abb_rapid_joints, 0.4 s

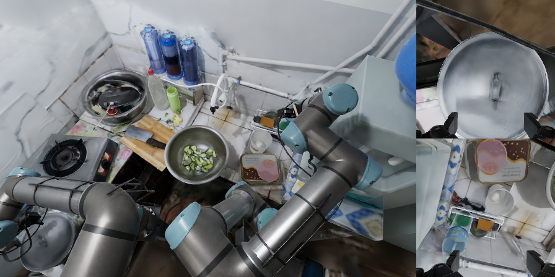R joints 45 -127 110 -94 -71 -41, 370 -350 426, 47 -1 -88, 1 100 0, 88. L joints 172 -107 123 -106 -90 24, -82 653 204, 0 0 -100, -85 53 -1, 87. Camera -114 -50 1077, 49 3 -87, 6 -100 -1
T_ROB_R: MoveAbsJ [45.1,-126.7,109.8,-93.9,-70.9,-40.8], vmax, fine, tool0;
T_ROB_R: g_MoveTo 87.6;
T_ROB_L: MoveAbsJ [172.3,-107.1,123.1,-105.5,-90.3,24.0], vmax, fine, tool0;
T_ROB_L: g_MoveTo 87.4;

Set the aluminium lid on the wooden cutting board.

T_ROB_L: MoveAbsJ [175.5,-107.8,128.4,-110.5,-90.2,31.7], vmax, fine, tool0;
